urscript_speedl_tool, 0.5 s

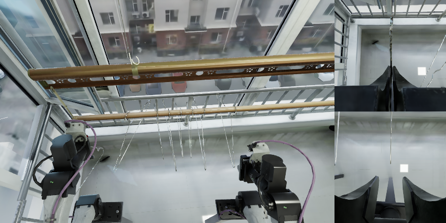R 309 785 246, -6 65 76, 100 0 8, 39. L -323 743 322, -8 54 84, 100 2 8, 2. Camera 961, 0 84 55, 100 0 0

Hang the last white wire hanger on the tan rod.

speedl(in_tool([0.000, 0.000, 0.000, 0.00, 0.00, 0.00]), a=5) # right
rq_move(139) # right
speedl(in_tool([0.007, 0.008, -0.001, -0.02, 0.03, 0.01]), a=5) # left
rq_move(255) # left
